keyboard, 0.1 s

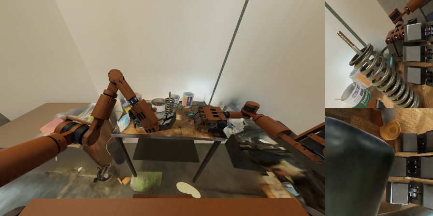R 301 534 456, 5 100 3, 63 -1 -78, 20, tips -134 -58 126, -133 -92 119, -95 -107 119, -74 -133 107. L -20 352 448, 46 0 89, 89 0 -46, 60, tips -135 57 130, -153 124 129, -129 152 128, -102 175 117. Base. Head 0 36. Camera 547, 0 59 81, 100 0 0

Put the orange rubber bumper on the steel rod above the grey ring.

R> a3 r9 s5 x1 L> x1
